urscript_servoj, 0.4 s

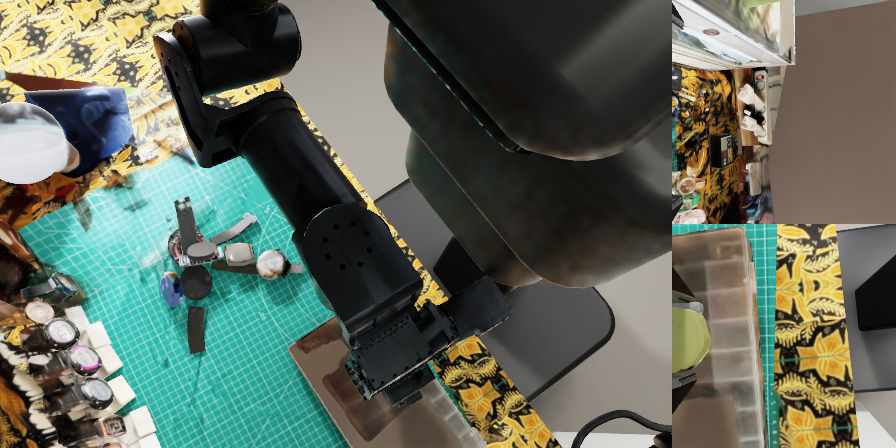R joints -19 -16 84 -107 71 0 91, 138 65 69, 0 0 -100, 10 100 0, 51. L joints 70 11 7 -150 9 3 -2, 262 234 294, 96 -13 -23, -14 -99 -1, 107. Camera 227 83 830, -18 -26 -95, -82 58 0
servoj([-0.3229, -0.2854, 1.4648, -1.8695, 1.2349, -0.0045, 1.5962]) # right
rq_move(133) # right
servoj([1.2175, 0.1959, 0.1301, -2.6227, 0.1657, 0.0551, -0.0327]) # left
rq_move(0) # left

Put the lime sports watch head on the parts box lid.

servoj([-0.3479, -0.2282, 1.5230, -1.7936, 1.2323, -0.0026, 1.5626]) # right
rq_move(234) # right
